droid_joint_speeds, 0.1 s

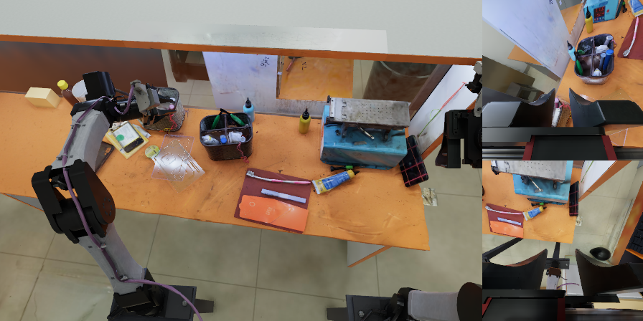R joints -12 87 113 -88 -6 -12, 280 -358 319, 47 0 -88, 2 -100 1, 62. L joints 14 118 100 -36 68 79, 510 294 196, 44 -84 -30, -85 -30 -43, 30. Camera -2 4 854, 45 10 -89, 6 -99 -8

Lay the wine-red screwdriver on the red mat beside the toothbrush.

[0.00, 0.00, 0.00, 0.00, 0.00, 0.00, 0.30, 0.18, 0.05, -0.12, 0.34, 0.10, -0.13, 0.65]
